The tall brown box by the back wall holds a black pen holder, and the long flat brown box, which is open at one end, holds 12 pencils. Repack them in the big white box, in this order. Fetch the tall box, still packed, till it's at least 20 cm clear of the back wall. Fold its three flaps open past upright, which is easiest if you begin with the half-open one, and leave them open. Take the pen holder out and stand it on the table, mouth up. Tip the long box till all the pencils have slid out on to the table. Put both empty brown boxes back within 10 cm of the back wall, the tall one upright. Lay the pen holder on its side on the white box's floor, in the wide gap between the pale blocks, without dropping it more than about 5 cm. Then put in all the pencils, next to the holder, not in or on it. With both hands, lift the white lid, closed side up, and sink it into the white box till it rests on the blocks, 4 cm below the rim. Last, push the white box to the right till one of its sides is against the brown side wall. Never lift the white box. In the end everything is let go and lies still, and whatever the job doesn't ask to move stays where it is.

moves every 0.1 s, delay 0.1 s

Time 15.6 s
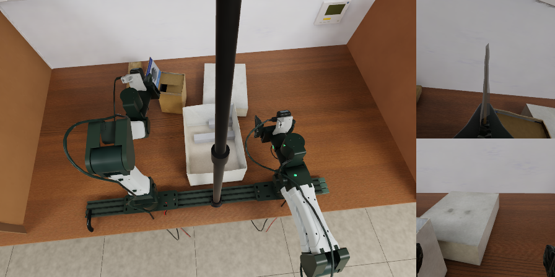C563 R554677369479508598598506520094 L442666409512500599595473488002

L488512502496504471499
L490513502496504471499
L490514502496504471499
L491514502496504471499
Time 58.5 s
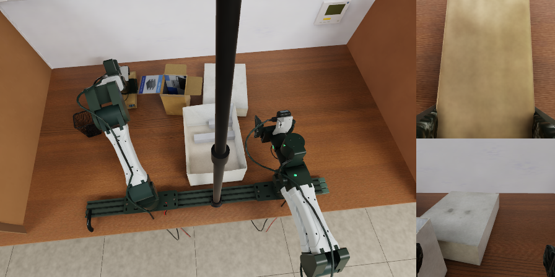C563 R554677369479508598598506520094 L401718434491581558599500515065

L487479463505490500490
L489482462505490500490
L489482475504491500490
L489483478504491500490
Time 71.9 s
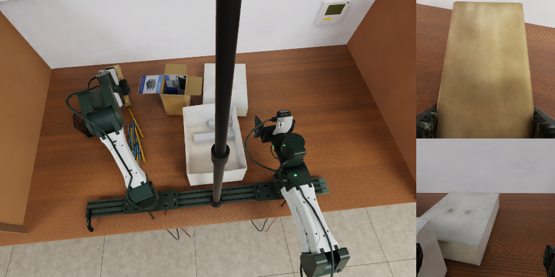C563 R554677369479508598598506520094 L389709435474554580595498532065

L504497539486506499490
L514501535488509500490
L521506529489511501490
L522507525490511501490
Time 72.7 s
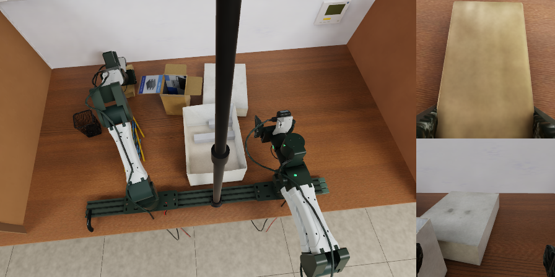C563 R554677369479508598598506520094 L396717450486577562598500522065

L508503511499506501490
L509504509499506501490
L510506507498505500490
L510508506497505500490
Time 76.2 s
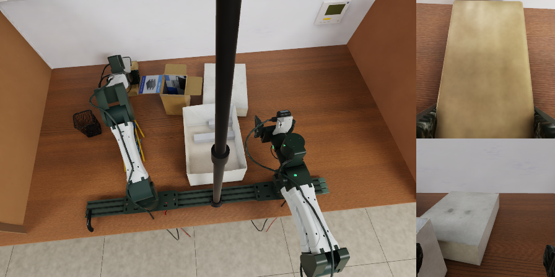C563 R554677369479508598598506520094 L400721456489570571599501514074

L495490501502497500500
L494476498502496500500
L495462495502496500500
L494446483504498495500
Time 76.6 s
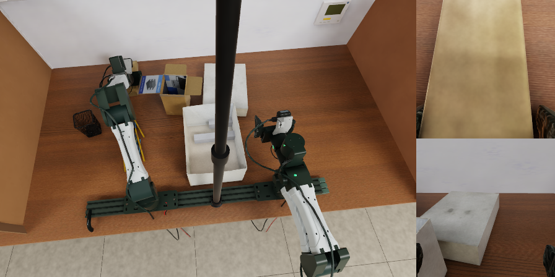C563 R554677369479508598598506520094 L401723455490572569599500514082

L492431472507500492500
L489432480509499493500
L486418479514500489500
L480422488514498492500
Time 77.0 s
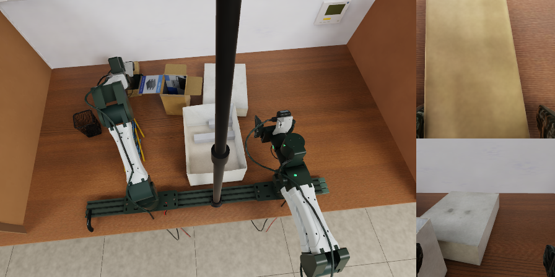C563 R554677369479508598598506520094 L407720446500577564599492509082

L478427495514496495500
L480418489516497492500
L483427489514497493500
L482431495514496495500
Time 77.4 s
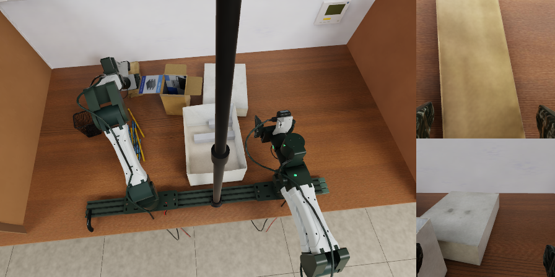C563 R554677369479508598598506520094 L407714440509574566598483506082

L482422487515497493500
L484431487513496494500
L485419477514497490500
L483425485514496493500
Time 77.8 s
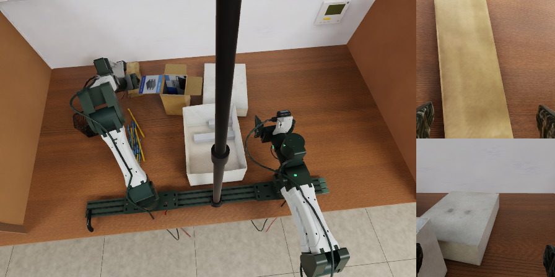C563 R554677369479508598598506520094 L407708435517571568596474503082

L486423478514497492500
L489423473514498491500
L489432478512497493500
L490431478513497494500
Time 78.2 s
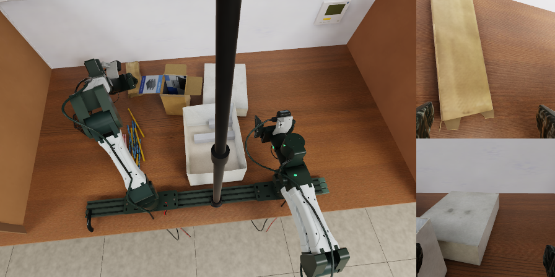C563 R554677369479508598598506520094 L408699428525567570593464501082

L493434474512497494500
L497437466511497493500
L497436464512497493500
L500441463512496494500
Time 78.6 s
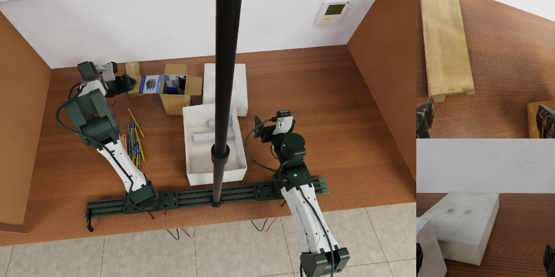C563 R554677369479508598598506520094 L411692419532563571590455498082

L504446463511496495500
L508455464510496496500
L508460467511495498500
L510467469511494499500
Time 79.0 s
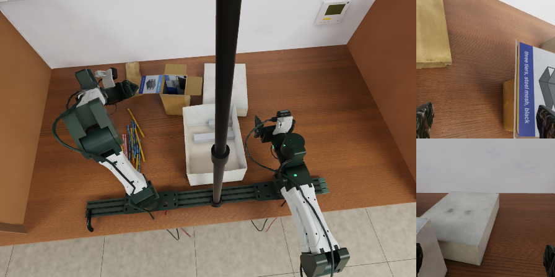C563 R554677369479508598598506520094 L418688407538559571586448497082

L512472471510494499500
L514478474509494500500
L516482478508494500500
L520486482508495501500
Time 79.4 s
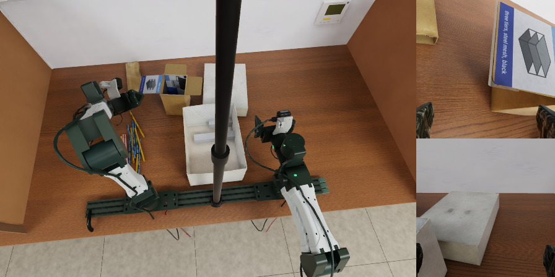C563 R554677369479508598598506520094 L426689397539556573584446497082

L519490484508494501500
L517494487508493502500
L516496488507492502500
L516498491506492502500
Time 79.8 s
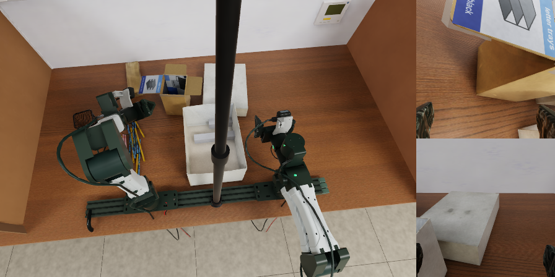C563 R554677369479508598598506520094 L437695391540555573584446495082

L515499494507492502500
L515499497507491501500
L515501498507491501500
L504494502506491500500
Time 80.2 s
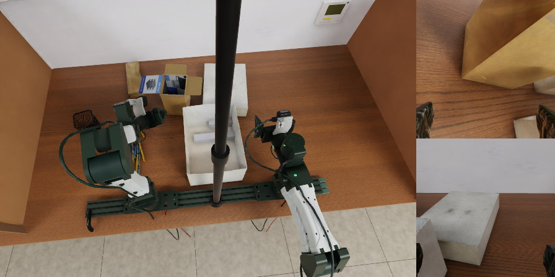C563 R554677369479508598598506520094 L448703387540555573584447493082

L502496504505491500500
L502497506506491500500
L505499505505492500500
L498495505504491499500
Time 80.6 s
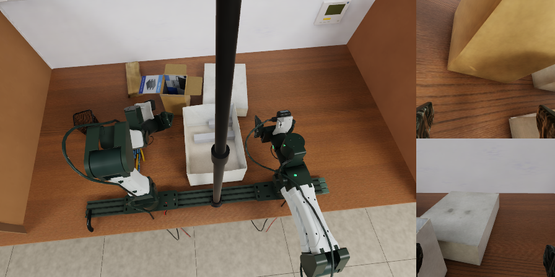C563 R554677369479508598598506520094 L454707385540554574585447493082

L496490509506491499500
L497486511507491499500
L498487511506492499500
L497487510506492499500
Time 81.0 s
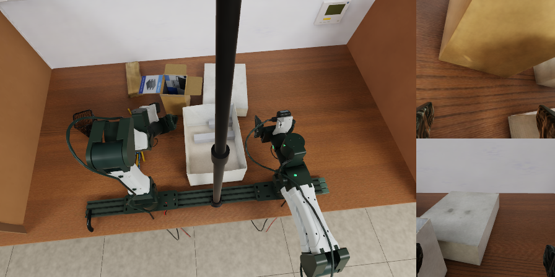C563 R554677369479508598598506520094 L457711385539555573585447494082

L495485511507492499500
L495485511507492499500
L495485511507493499500
L495484511507493499500
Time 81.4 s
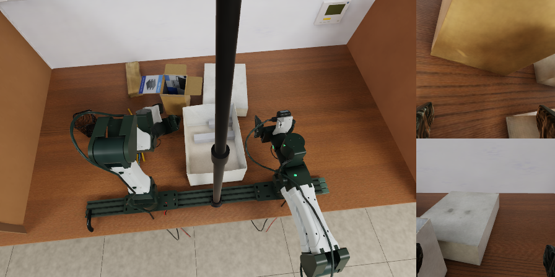C563 R554677369479508598598506520094 L460713386539556573585447495082

L493482511507493499500
L491480511507493499500
L490479511508493499500
L490479511508493499500
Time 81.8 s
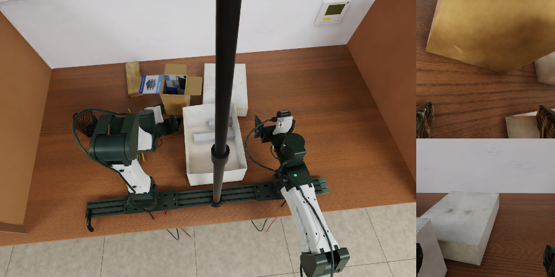C563 R554677369479508598598506520094 L461714386539556573585447495082

L490479511508493499500
L490479510508493499500
L491481509506494499500
L492484507505496499500
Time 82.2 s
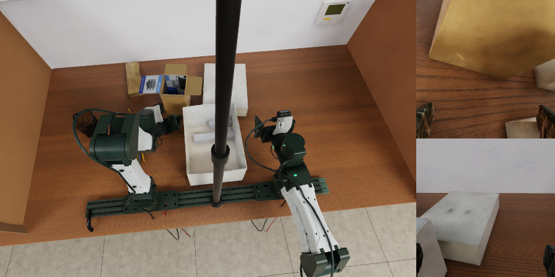C563 R554677369479508598598506520094 L460713387537554576585447496082

L494487506504497499500
L497493503
L497496502
L498498501
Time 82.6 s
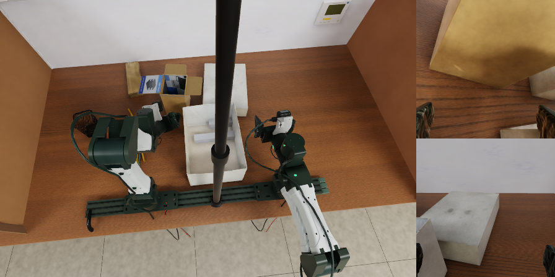C563 R554677369479508598598506520094 L459709388535551578584447497082

L498499501
hold
hold
hold
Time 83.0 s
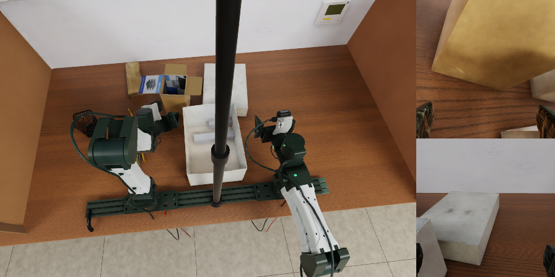C563 R554677369479508598598506520094 L459709388535551579584447497082

hold
L502500510500501498500
L504501520499501496500
L506502529499502494500
L508503533498502492500
L508503536498500493500
L507502540499498494500
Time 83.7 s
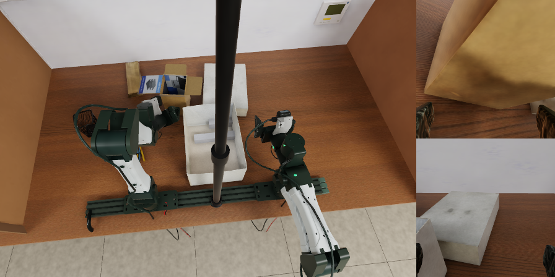C563 R554677369479508598598506520094 L459709396537549579582443497082

L505502543499496496500
L501504545498494498500
L500505545498492499500
L500507545498492499500
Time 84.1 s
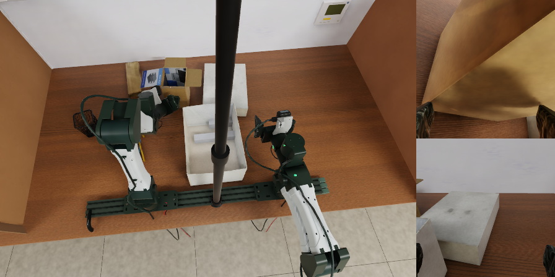C563 R554677369479508598598506520094 L458707410535546581580440500082

L500509544497492499500
L499509544497492500500
L498508545497492500500
L498508544498492500500
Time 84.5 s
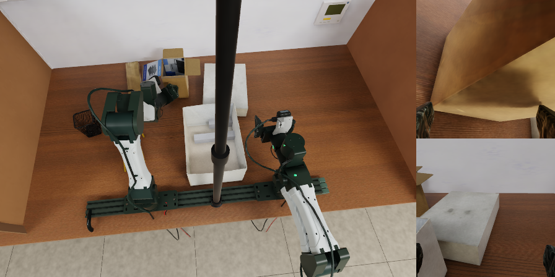C563 R554677369479508598598506520094 L455707424528546584579439507082

L500509530498494500500
L500511526497495500500
L501512524497496500500
L502512522498496500500
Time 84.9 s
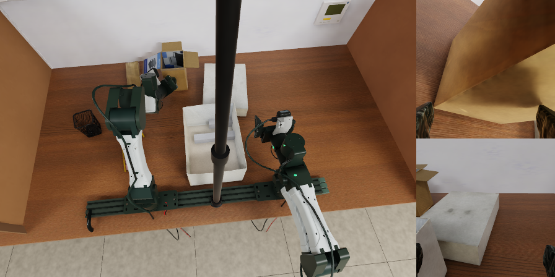C563 R554677369479508598598506520094 L452706435522546586579439512082

L502512519497497500500
L502513517497497500500
L502512518497497500500
L503512513497498500500
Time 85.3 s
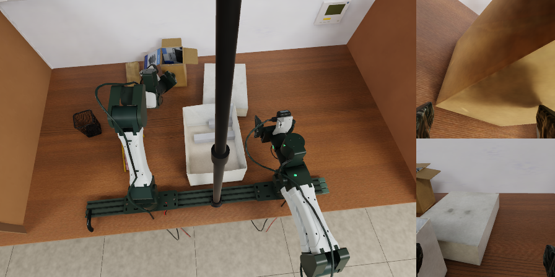C563 R554677369479508598598506520094 L451706440519546587578439515082

L503513511497499500500
L504513511497499500500
L503513512497499500500
L502513512497498500500
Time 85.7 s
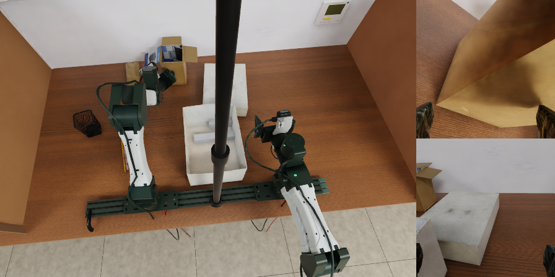C563 R554677369479508598598506520094 L450706443518546587578439516082

L502514512498498500500
L502514510
L503515507497499500500
L504513505
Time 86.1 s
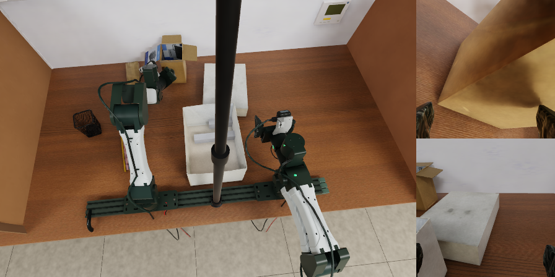C563 R554677369479508598598506520094 L449706445516546587577439518082

L504513504
L504513504
L504513504
L504512502
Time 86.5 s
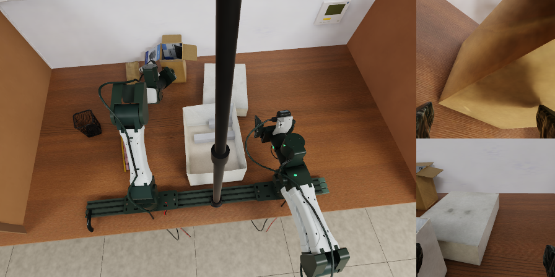C563 R554677369479508598598506520094 L449707446516546587577439518082

L504508501
L505503501
L504499501
L503499500
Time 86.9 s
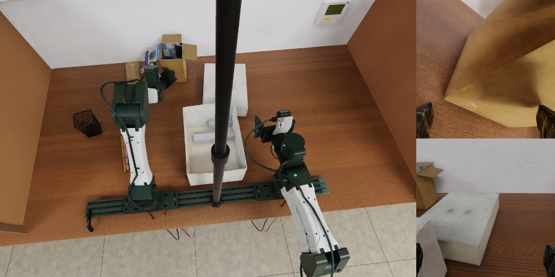C563 R554677369479508598598506520094 L449709446515548586577439520082

hold
hold
hold
L501501485500500500512
L501502471500500500512
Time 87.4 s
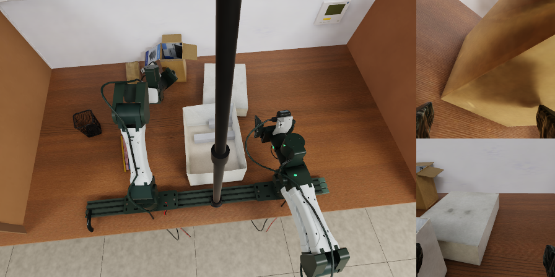C563 R554677369479508598598506520094 L450709447516548586577439520084

L493491460500499503506
L485470459502498507500
L476457465507496510500
L469464467509495512500
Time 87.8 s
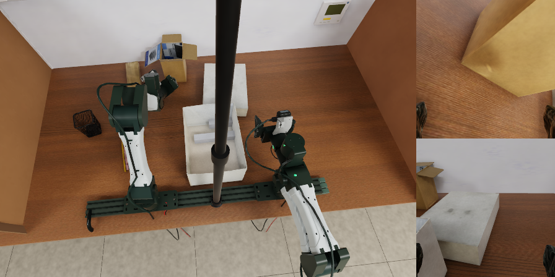C563 R554677369479508598598506520094 L450710435514551585578442522093

L466482464507495513500
L461494461504494513500
L461496460504494513500
L463491461506495512500
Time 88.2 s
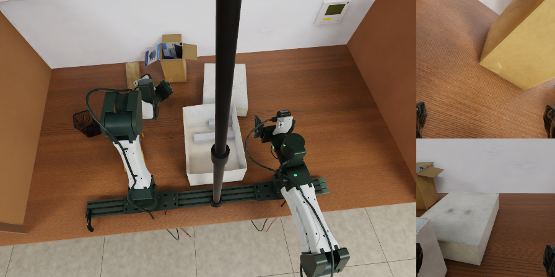C563 R554677369479508598598506520094 L443706424506548588583449522093

L465490461506496512500
L466491460505496512500
L466492460504497512500
L467492460504497512500
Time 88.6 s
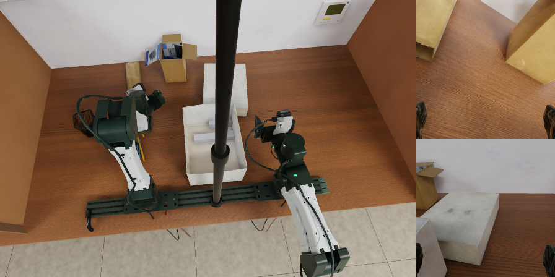C563 R554677369479508598598506520094 L433706413497544590586456524093

L468491460504498512500
L470492460504499512500
L471491460503500512500
L473492460503501512500
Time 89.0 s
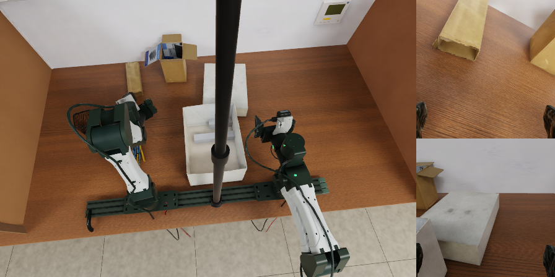C563 R554677369479508598598506520094 L423706401488541590589464528093

L474490461504502511500
L475491461504502511500
L476492461503503511500
L478492462503503511500
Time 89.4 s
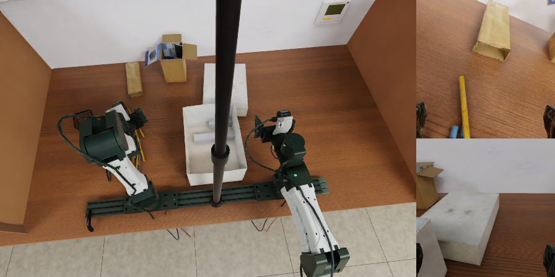C563 R554677369479508598598506520094 L413705389482538591591472530093

L478491463503504511500
L479491464503505511500
L479491464503505511500
L480490466503505512500
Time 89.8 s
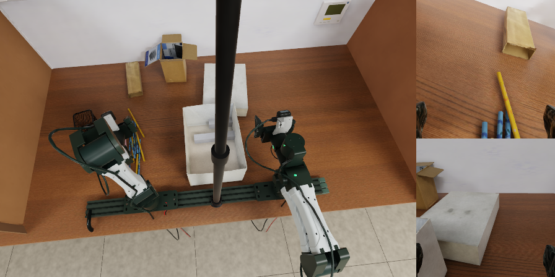C563 R554677369479508598598506520094 L402704378477536590592478532093

L480490467503506512500
L480490469503506512500
L479491470503506511500
L479491473503507511500
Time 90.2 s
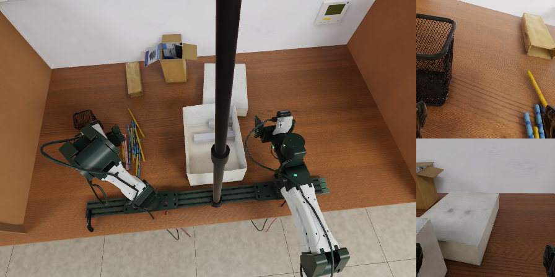C563 R554677369479508598598506520094 L391702368472532590593486534093

L489493483502507509500
L488493489503507509500
L487496489502506507500
L482496487502504506500
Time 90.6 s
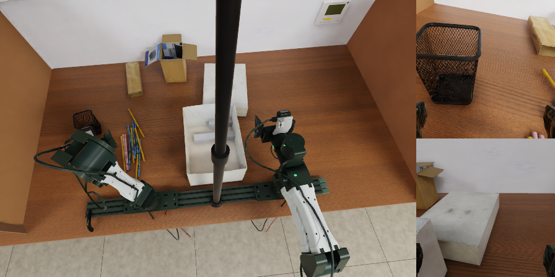C563 R554677369479508598598506520094 L385701362472529592595492531093

L490494492502504506500
L493496494502504505500
L493498495501504504500
L490498494501502504500
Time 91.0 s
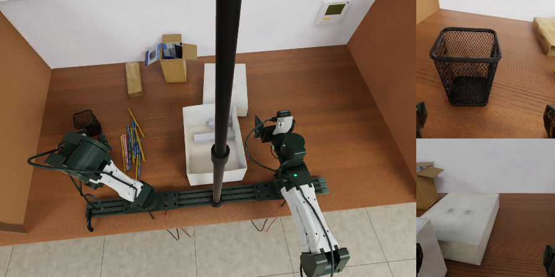C563 R554677369479508598598506520094 L380701360472527592595495530093

L492497494501502504500
L494498494501502503500
L493497494501502503500
L493498494501502503500
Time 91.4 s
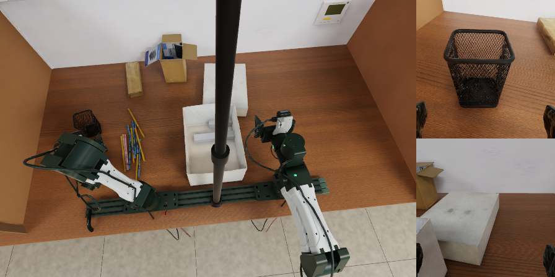C563 R554677369479508598598506520094 L376701359472526592595497530093

L494498494501502503500
L497498495501502503500
L500498496501502502500
L501498496
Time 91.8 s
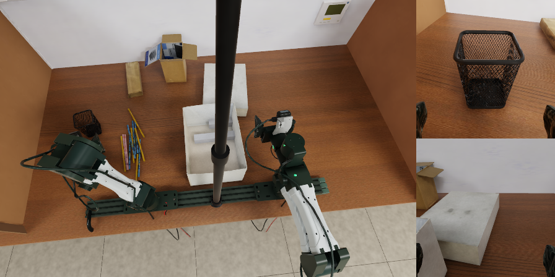C563 R554677369479508598598506520094 L374701358472526592595498530093

L501498496
L501497496
L501498496
L501498497
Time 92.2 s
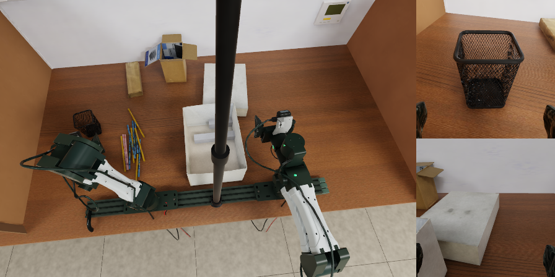C563 R554677369479508598598506520094 L374701358472525593596498529093

L502498499
L501499499
hold
hold
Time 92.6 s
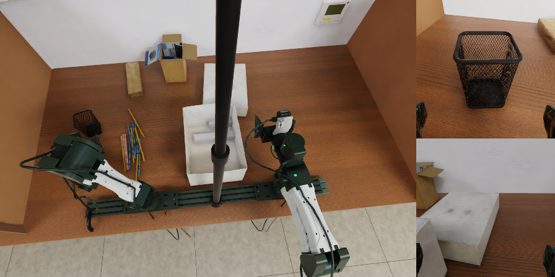C563 R554677369479508598598506520094 L374701357473525593596499528093

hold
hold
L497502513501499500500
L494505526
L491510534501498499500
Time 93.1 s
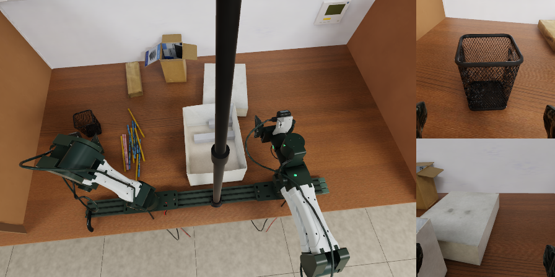C563 R554677369479508598598506520094 L373700358473523593596501528093

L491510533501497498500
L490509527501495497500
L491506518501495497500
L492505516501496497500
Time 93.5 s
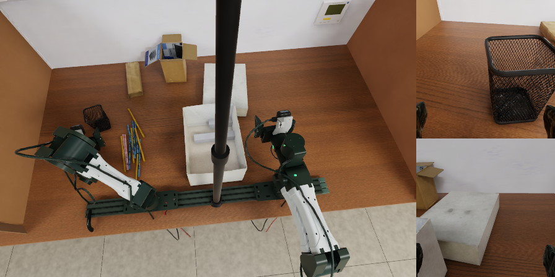C563 R554677369479508598598506520094 L371703367473522594596502528093

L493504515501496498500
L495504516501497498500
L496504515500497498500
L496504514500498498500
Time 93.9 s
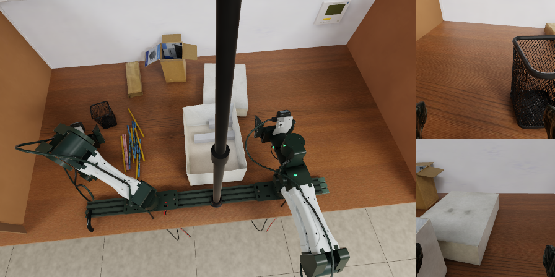C563 R554677369479508598598506520094 L370704371471521593596501529093

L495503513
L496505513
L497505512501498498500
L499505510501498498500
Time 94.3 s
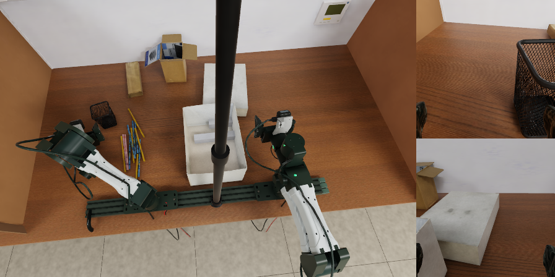C563 R554677369479508598598506520094 L368704374471521593595501530093

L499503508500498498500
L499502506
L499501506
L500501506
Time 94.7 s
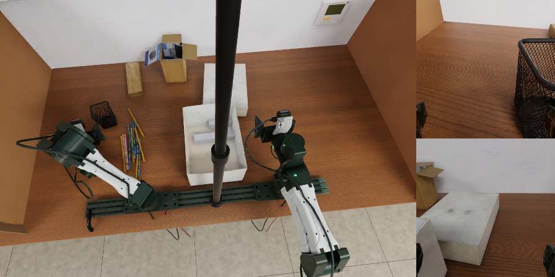C563 R554677369479508598598506520094 L368705375470521593595501530093

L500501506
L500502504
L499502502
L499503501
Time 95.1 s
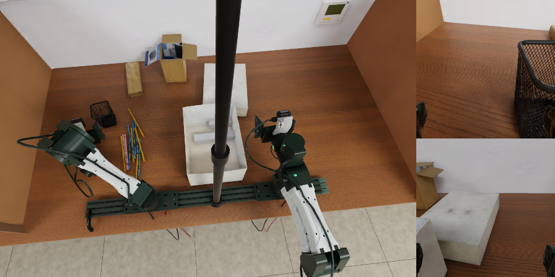C563 R554677369479508598598506520094 L368704376469521593595501531093

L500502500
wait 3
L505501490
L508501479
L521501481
